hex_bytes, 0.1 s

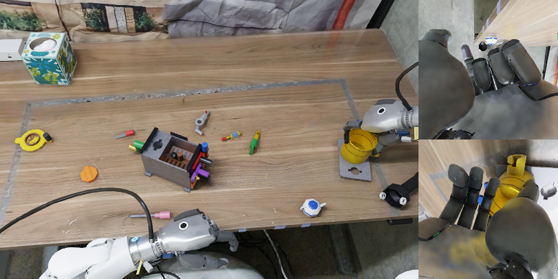R 428 805 521, -22 96 -16, -58 1 82, 73, tips -64 121 240, -62 214 239, -92 134 186, -105 129 163, -107 127 139. L 45 811 215, 63 77 -4, 55 -41 73, 21, tips -70 145 218, -68 177 218, -36 153 135, -15 153 131, 1 157 123. Camera 876, 0 84 55, 100 0 0

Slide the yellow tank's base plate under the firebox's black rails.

79D8A67B17B3787842B20800800800800800800800800800800800800800800800800800800800800800C16800800800800800800800800800800800800800800800
